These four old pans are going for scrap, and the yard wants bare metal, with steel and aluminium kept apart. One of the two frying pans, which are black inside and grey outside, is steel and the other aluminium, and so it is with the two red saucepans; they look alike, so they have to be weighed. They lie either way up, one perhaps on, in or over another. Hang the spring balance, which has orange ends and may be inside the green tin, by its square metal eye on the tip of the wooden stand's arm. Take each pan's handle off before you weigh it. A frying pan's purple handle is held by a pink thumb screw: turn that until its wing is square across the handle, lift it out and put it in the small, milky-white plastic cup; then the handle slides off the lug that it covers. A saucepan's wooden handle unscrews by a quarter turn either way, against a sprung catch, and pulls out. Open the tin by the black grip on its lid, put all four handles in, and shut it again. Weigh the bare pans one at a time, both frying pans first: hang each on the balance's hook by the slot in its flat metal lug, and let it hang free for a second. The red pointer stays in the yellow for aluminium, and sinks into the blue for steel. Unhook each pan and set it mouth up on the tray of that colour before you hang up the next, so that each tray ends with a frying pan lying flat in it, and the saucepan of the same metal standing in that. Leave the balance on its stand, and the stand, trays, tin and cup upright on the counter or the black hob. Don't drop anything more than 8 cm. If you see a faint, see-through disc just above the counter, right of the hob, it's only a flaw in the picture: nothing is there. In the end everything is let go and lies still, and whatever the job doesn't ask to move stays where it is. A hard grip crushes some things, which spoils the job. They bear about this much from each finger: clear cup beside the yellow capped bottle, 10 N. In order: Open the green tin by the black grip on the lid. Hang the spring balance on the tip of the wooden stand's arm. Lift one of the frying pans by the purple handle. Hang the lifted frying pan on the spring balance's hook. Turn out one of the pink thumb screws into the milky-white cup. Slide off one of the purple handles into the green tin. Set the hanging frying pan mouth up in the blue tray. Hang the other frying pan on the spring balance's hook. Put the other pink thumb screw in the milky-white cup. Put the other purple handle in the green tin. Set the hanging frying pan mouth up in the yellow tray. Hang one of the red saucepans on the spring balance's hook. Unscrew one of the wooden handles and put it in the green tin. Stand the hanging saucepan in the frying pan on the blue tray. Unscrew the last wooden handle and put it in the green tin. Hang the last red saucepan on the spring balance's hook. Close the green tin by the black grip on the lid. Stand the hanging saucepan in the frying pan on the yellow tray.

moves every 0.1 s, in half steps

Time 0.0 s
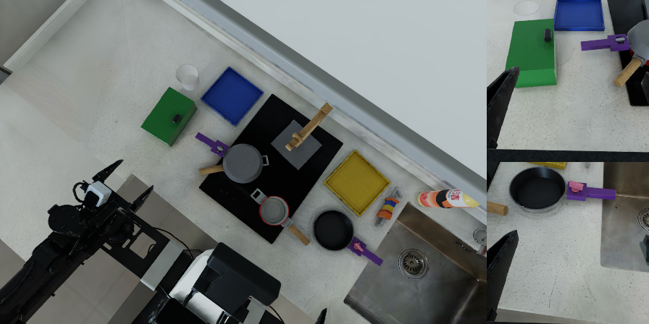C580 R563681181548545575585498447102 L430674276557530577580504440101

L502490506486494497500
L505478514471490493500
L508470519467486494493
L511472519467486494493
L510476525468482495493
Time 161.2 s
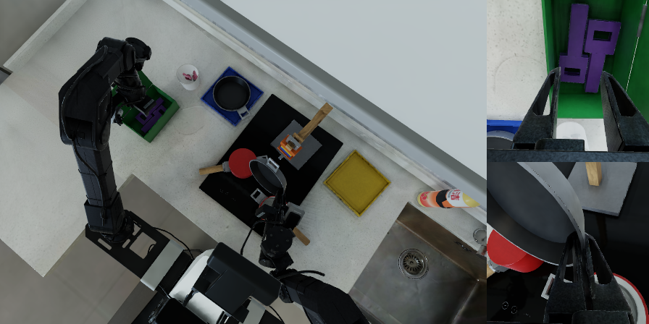C580 R527688264521546586589527464003 L422697326488598485421499561031

R516506516498502504497
R520512518
R521514520
R520518518
R520522518
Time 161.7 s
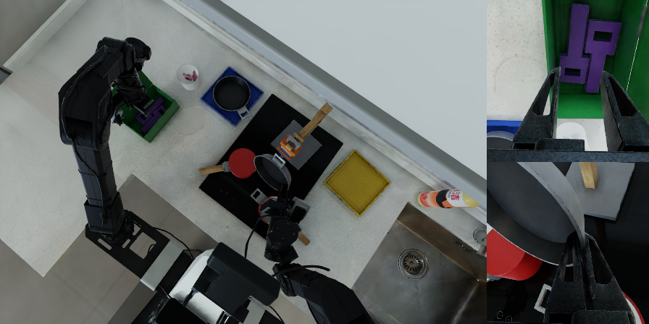C580 R530691268521547586588528463003 L422697326488598485421500561031

R520520518
R520518518
R517520518502500499497
R513522515503500498497
R508526512506500498497
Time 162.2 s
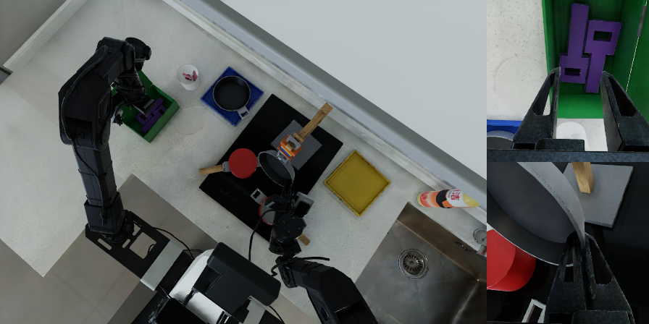C580 R534695272521544587588529463003 L422697326488598485421500561031

R506524508
R505524504502500499497
R505522504503500498497
R503522505
R502524503502500499497
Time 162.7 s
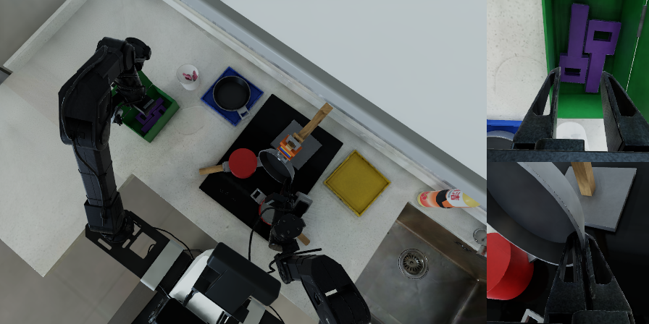C580 R534698273522540589588531464003 L422697326488598485421500562031

R503520501
R503514501
R503512498
R503510498
R502510499
R502510499
R502508499
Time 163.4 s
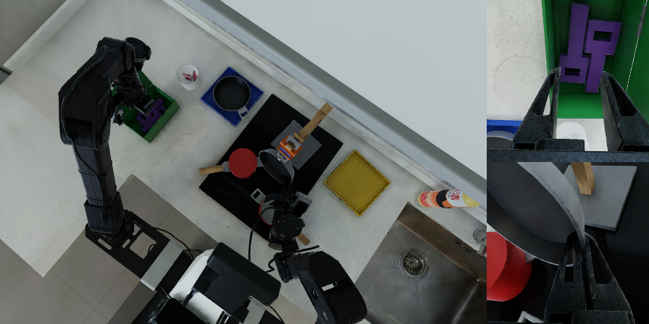C580 R534700273522540589588531465003 L422697326488598485421500561031

R502506499
hold
hold
hold
hold
R500500500500500500537
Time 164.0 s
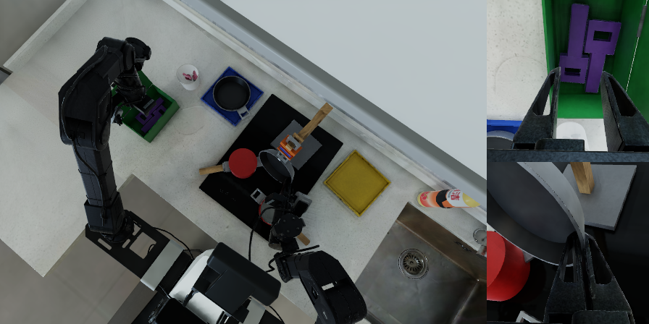C580 R534700273522540589588531465008 L422697326488598485421500561031

R500500500500500500537
R500500500500500500526
R500500500500500500507
hold
hold
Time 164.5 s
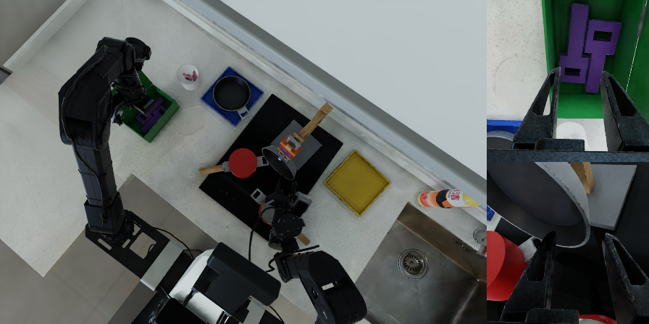C580 R534700273522540589588531465038 L422697326488598485421500561031

hold
R497494485
R495488475
R491484472
R492484484
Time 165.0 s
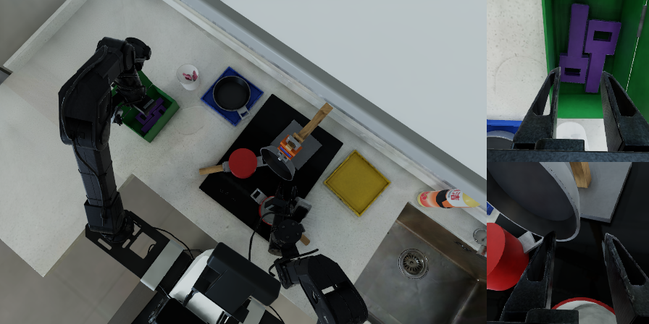C580 R534699269522541589589530465038 L422697326488598485421500561031

R494488487
R495490486
R493486486
R493486486
R493486486
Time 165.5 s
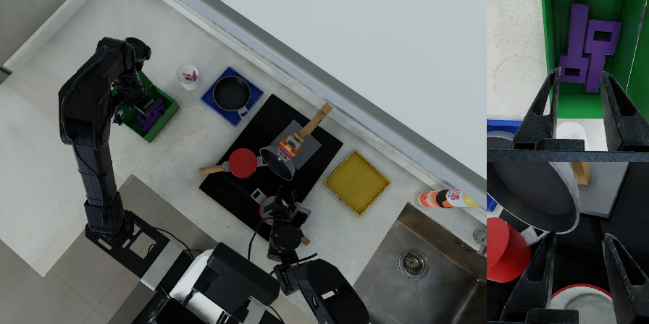C580 R533698266522541589589529465038 L422697326488598485421500561031

R493488486
R495490489
R497492495
R497494499
R497494499
R497494499
R497494499
